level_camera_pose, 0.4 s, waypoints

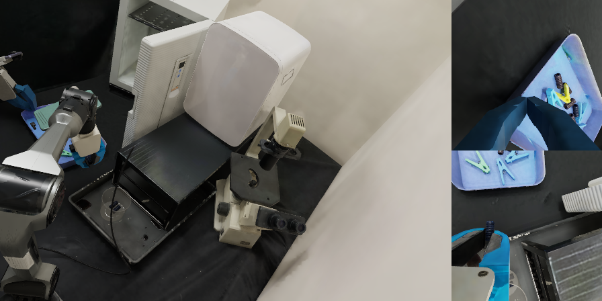R -146 786 626, 0 96 29, 78 -18 60, 11. L -404 852 858, 57 81 14, 81 -59 5, 0. Camera 900, 25 67 70, 94 -35 0
R464697406500596529578482560011 L399713465557581514581441505000

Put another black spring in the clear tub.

R476696394505596528599491511000 L398714465556582514582443505000
